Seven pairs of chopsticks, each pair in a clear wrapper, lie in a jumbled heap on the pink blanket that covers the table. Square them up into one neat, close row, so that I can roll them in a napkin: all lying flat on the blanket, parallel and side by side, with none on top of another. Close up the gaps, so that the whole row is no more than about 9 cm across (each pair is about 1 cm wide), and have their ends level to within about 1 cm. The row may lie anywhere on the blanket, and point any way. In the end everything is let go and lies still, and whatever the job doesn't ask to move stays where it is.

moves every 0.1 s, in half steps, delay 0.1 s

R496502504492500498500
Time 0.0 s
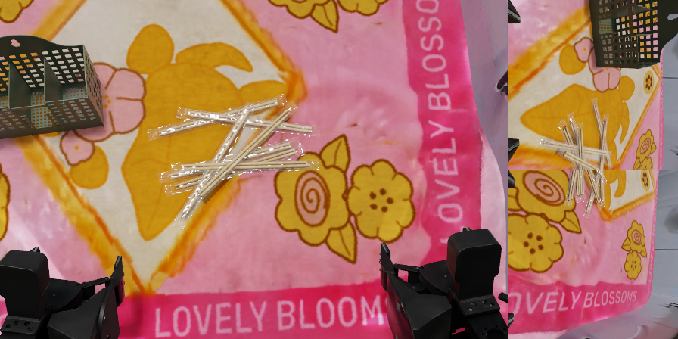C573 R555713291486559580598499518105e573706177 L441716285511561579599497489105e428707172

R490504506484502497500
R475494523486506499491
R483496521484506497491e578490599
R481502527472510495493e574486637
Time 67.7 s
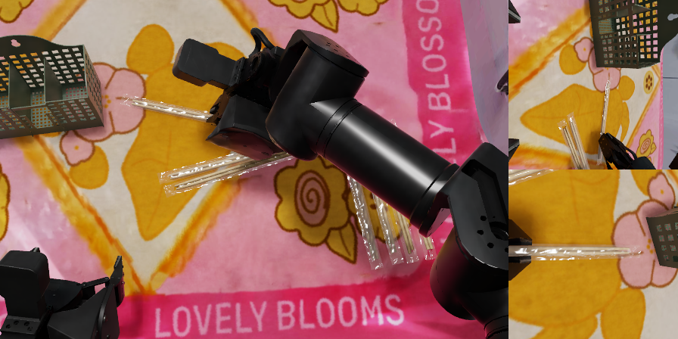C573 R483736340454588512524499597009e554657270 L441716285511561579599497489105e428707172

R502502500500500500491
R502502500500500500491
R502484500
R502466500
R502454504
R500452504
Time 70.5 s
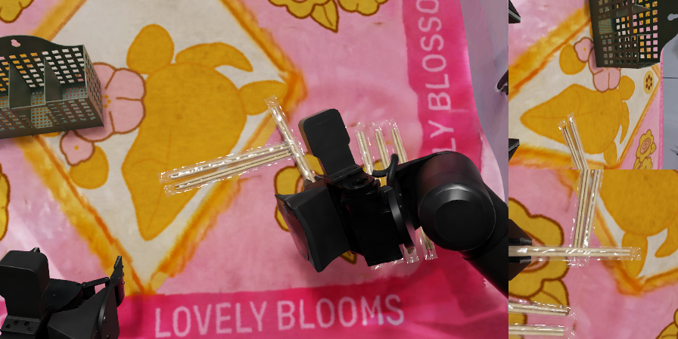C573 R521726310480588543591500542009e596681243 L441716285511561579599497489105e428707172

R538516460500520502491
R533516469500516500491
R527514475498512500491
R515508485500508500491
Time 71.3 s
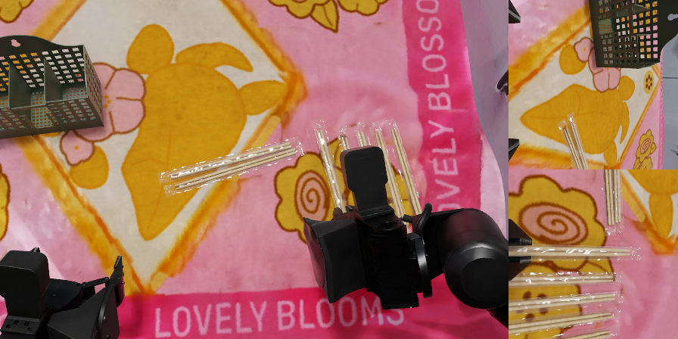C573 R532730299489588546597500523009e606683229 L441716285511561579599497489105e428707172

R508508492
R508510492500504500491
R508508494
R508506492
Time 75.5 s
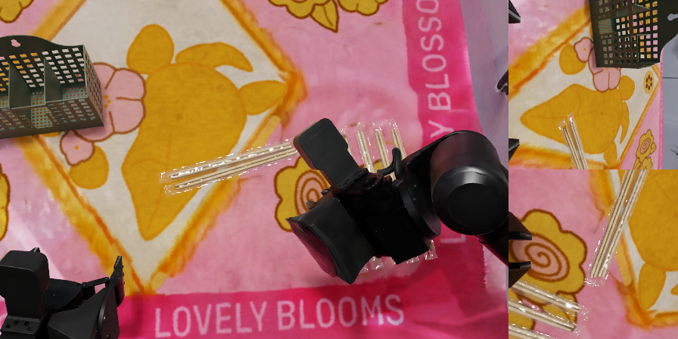C573 R522725303474592529576501565020e598673248 L441716285511561579599497489105e428707172

R463498524496464494500e470448555
R469496527498464492500
R467496527500464494505
R467498525500462494505
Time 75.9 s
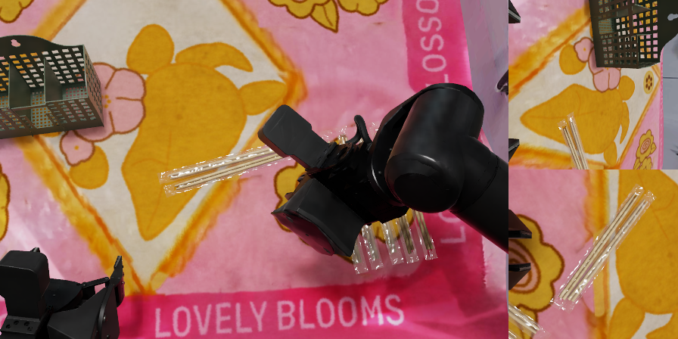C573 R514725308470593519556502583024e591665258 L441716285511561579599497489105e428707172

R465500522500462492505e470424545
R467500525500462490500e464424542
R475500529503464488500
R471502527502464490500
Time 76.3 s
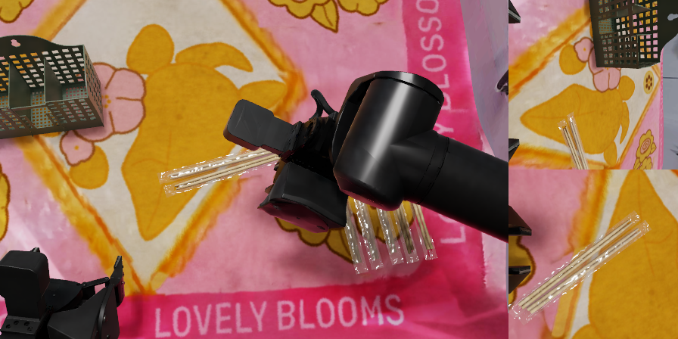C573 R507725312469595509531501595029e584653265 L441716285511561579599497489105e428707172

R469504523500464492505
R471504525500464492505
R471502527502464492506
R473502525502466492500
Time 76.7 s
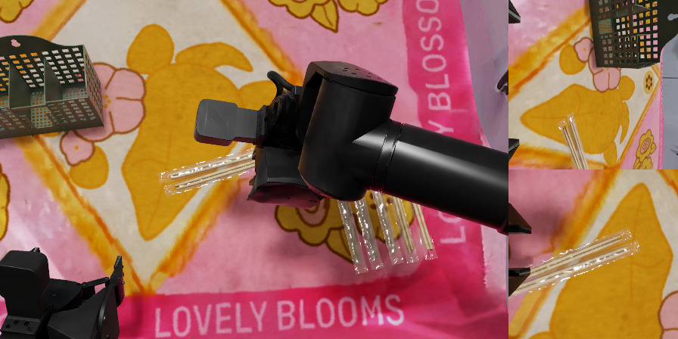C573 R500726316472596500504501600033e576646270 L441716285511561579599497489105e428707172

R483502517502480494500
R487504515502484494500
R485502511502482496500
R483502511502482496500
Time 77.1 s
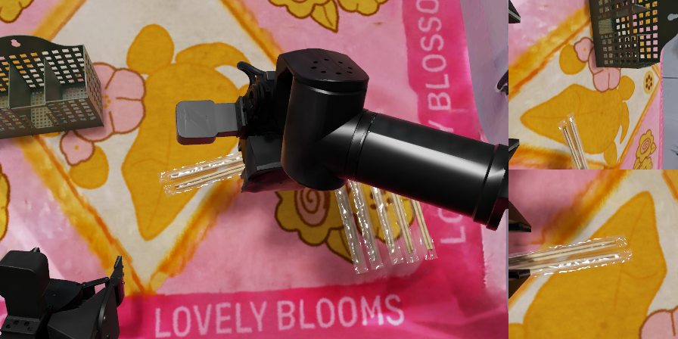C573 R496726319476597497487500599036e568643272 L441716285511561579599497489105e428707172

R488502509500486496500
R490502508500492498500
R492500508502492498500
R492500510502490498500
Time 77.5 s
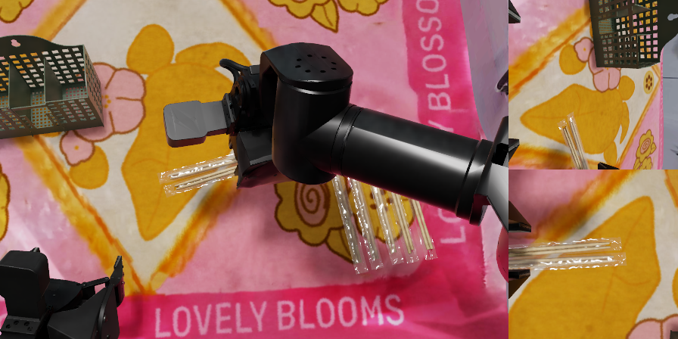C573 R493726320478597495478500598036e564642273 L441716285511561579599497489105e428707172

R488500507500488498500e484512499
R490502508500490498500e488514499
R490504502
R496502500
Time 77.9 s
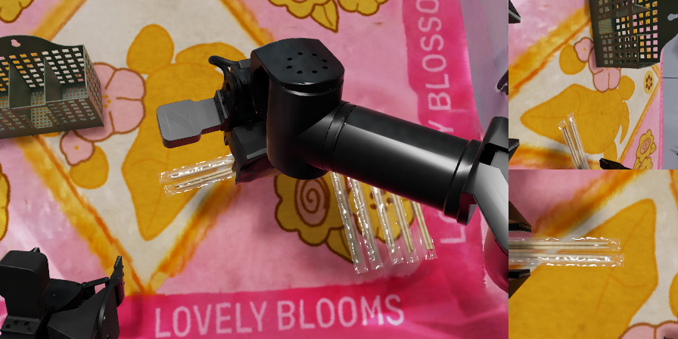C573 R492726322480598494471500596036e562644273 L441716285511561579599497489105e428707172

hold
hold
R496512500
R496526500
R496532498
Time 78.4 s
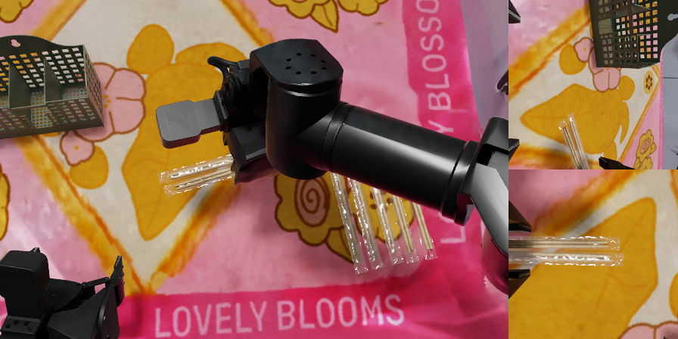C573 R491727322480598494471500596036e561644273 L441716285511561579599497489105e428707172

R498530498
R498524498
R500516500
R500512500
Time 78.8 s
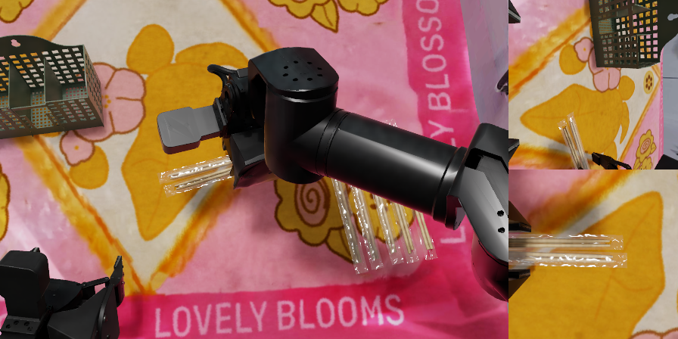C573 R491732322480598494471500596036e560647272 L441716285511561579599497489105e428707172

R498512500
R498516498502502500500e500522496
R498516498e500522496
R496516494
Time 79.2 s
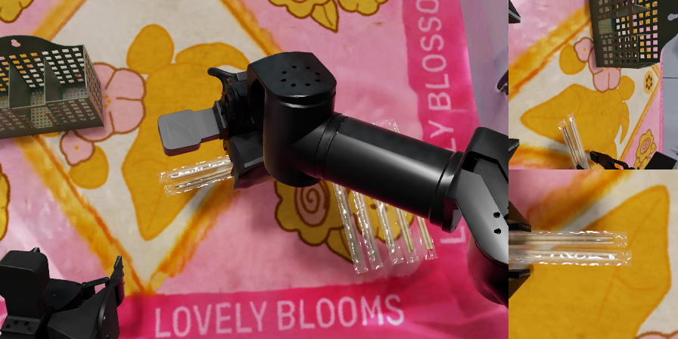C573 R491735322480598495471499596036e559649272 L441716285511561579599497489105e428707172

R498508500
hold
R498502500
R498502500500500500495
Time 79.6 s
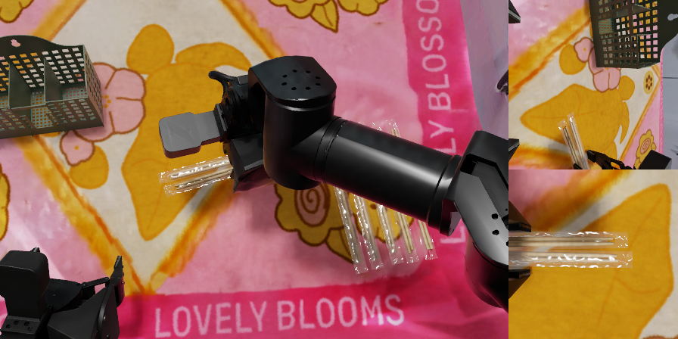C573 R491736322480598494472500596036e559651272 L441716285511561579599497489105e428707172

R498500500500500500495
R498500500500500500494
R498500500500500500494
R498500500500500500494
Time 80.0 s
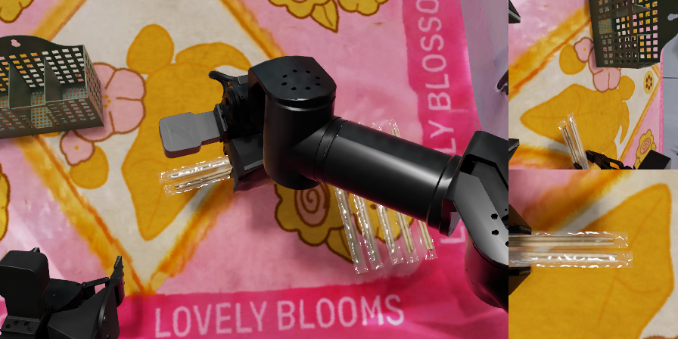C573 R491737322480598494472500596030e559651272 L441716285511561579599497489105e428707172

R498500500500500500494
R498500500500500500494
R498500500500500500494
R500500500500500500494
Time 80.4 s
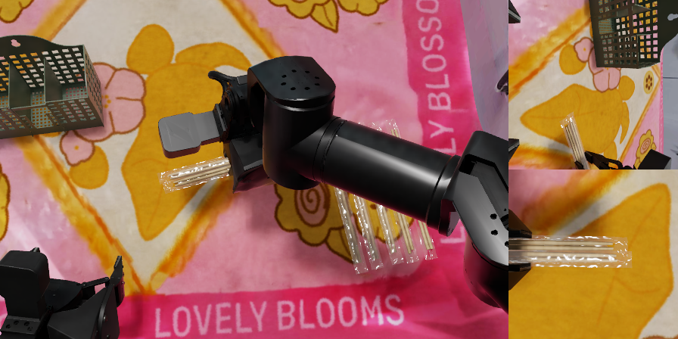C573 R491737322480598494472500596022e559651272 L441716285511561579599497489105e428707172

R500500500500500500494
R500500500500500500494
R500500500500500500495
R500500500500500500507
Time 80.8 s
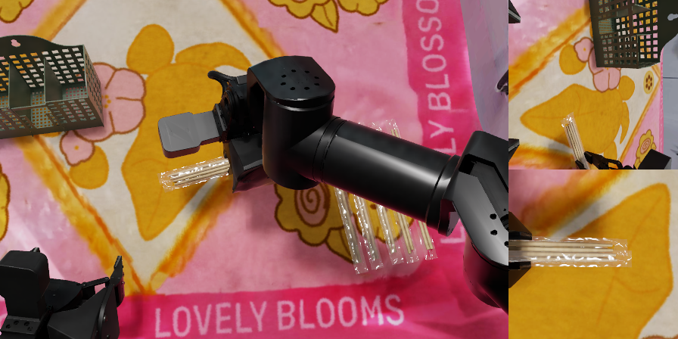C573 R491737322480598494472500596020e559651272 L441716285511561579599497489105e428707172

hold
hold
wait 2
R500486498
R500472498
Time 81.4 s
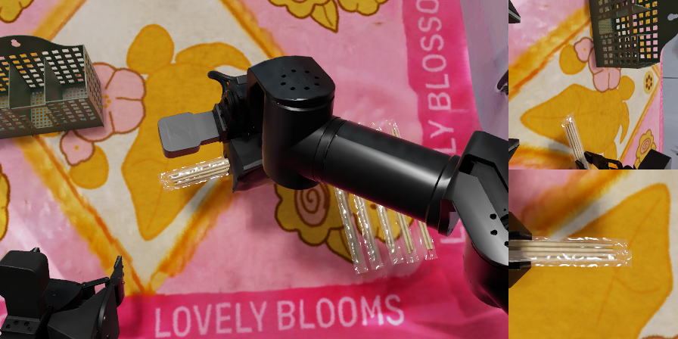C573 R491736322480598494472500596020e559651272 L441716285511561579599497489105e428707172

R500462502
R502462504
R502478502
R502490502
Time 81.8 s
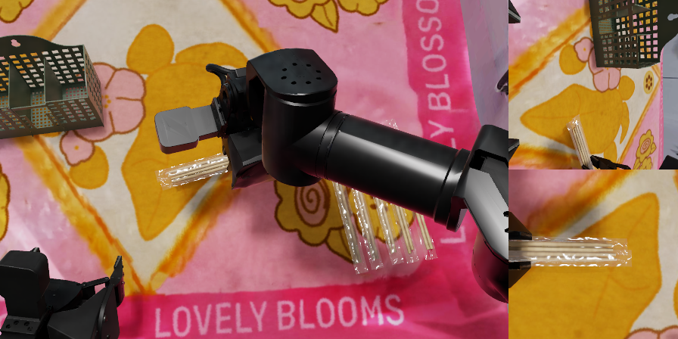C573 R490730322480598494472500596020e561648272 L441716285511561579599497489105e428707172

hold
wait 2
R506500498500508500500
R512500495500516500500
R518500491498526500500
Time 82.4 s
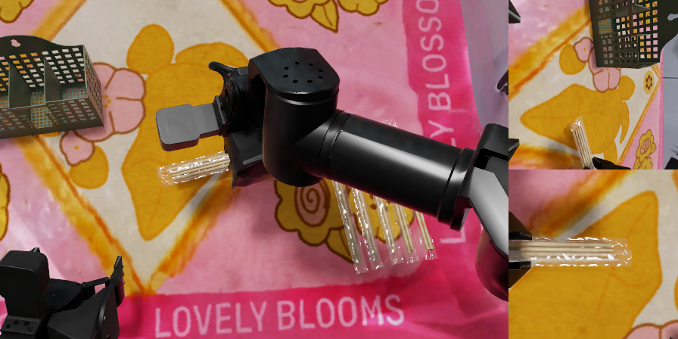C573 R491730322480598495476500597020e562647272 L441716285511561579599497489105e428707172

R523500487498534502500
R523500485500536502500
R523500483500536500500
R521500481498536502500
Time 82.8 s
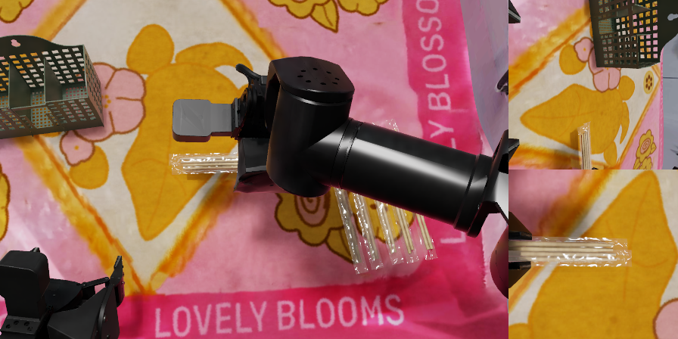C573 R496730320479598500497499600020e566649271 L441716285511561579599497489105e428707172

R519500483498536502500
R521502483498536502500
R519502483498536502500
R521502483498536502500
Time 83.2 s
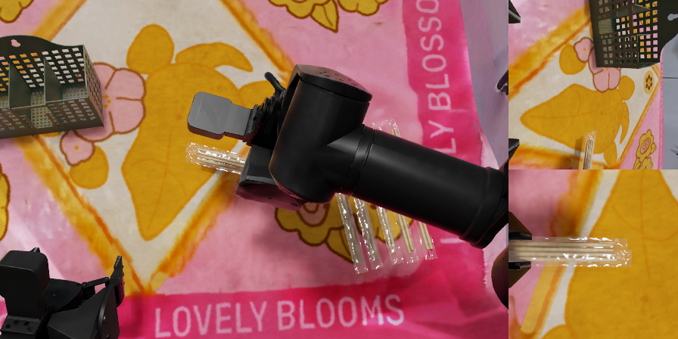C573 R502730317481598506527499596020e570656269 L441716285511561579599497489105e428707172

R519502481498536504500
R519502481498536504500
R521500483498538504500
R530498491500540502500
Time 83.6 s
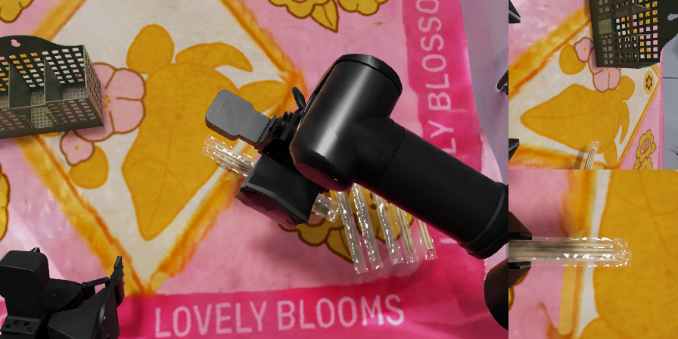C573 R506730313482598511550499586020e572663266 L441716285511561579599497489105e428707172

R532502489498542502500
R531506485496542502500
R531508483496542502500e545510480
R531510483496542502500e557496482
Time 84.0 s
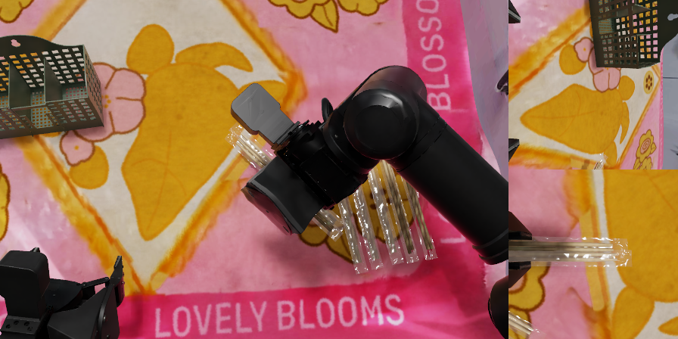C573 R511729311485598516573500569020e577668262 L441716285511561579599497489105e428707172

R539508486500538496500
R531506483500536498500
R527508479498536500500
R527510479498534500500
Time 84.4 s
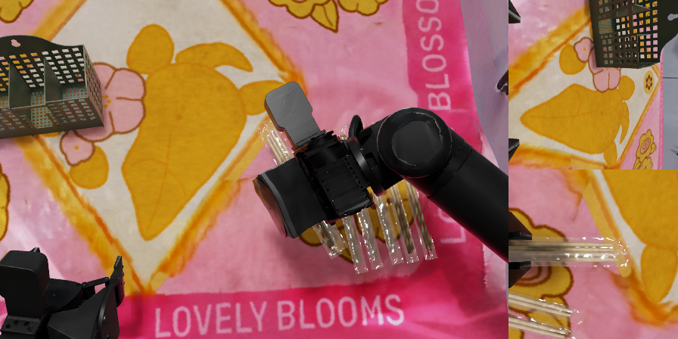C573 R517729310490598519588500548020e586669259 L441716285511561579599497489105e428707172

R525510481498530500500e539500478
R519508485498520500500e531488487
R516508491500510498500
R512510493500508500500
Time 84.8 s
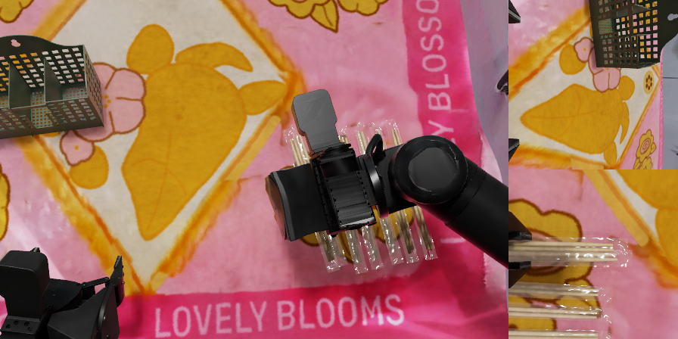C573 R522731306494598520596500527020e593670254 L441716285511561579599497489105e428707172

R512512493500506500500
R510512494500506500500e514486499
R508508494e514480501
R512508495500504496500
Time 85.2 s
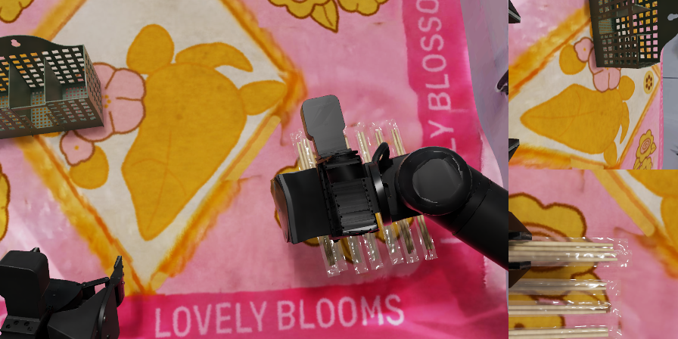C573 R524733305494598520597501523020e596669252 L441716285511561579599497489105e428707172

R510508494500506498500
R504506496
R504504498
hold
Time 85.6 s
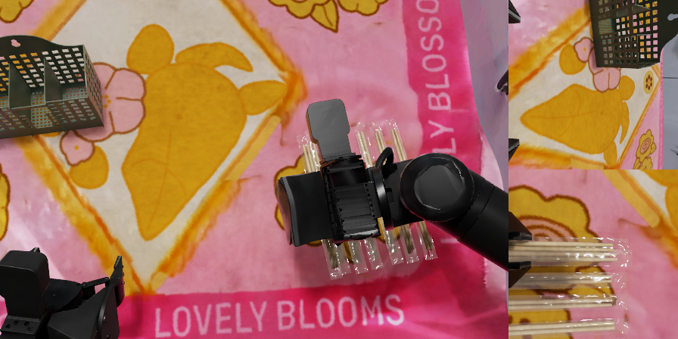C573 R525734304496598521598500521020e597669252 L441716285511561579599497489105e428707172

hold
R500508498
R500516498
R500516498
R500514498
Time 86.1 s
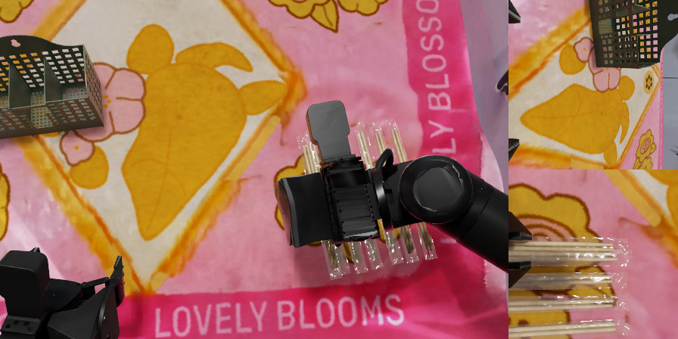C573 R525735304496598521598500520020e597669252 L441716285511561579599497489105e428707172

R498508498e502488506
R498506498e502484508
R502500500500498498514
R502500500500500498506
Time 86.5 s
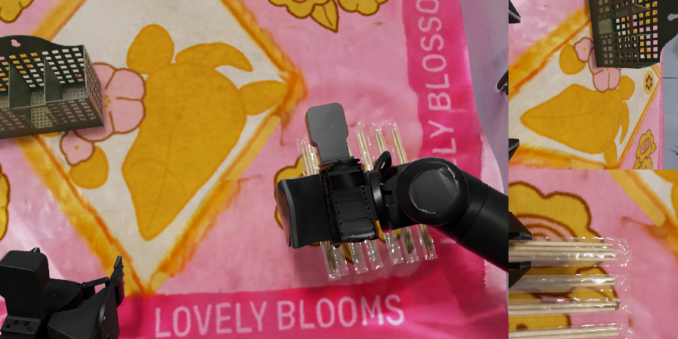C573 R525737304495598521598500520022e597668252 L441716285511561579599497489105e428707172

hold
hold
hold
hold
